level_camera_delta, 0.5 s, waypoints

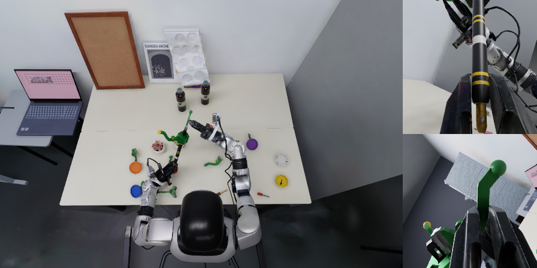R -42 729 414, -86 -31 40, -6 85 52, 10. L -110 861 279, 68 -56 47, 36 -31 -88, 15. Camera 1030, 0 90 44, 100 -1 0

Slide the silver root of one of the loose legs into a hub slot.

R501505494497507495490 L501500500500500500485
